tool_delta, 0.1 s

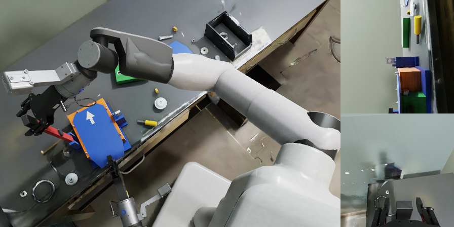R -359 641 192, -77 46 -45, -50 0 86, 49. L -196 900 137, -37 0 93, 0 100 -1, 29. Camera 965, 0 95 32, 100 0 0

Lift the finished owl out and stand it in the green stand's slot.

R496501442504502505501 L500500504500500500501
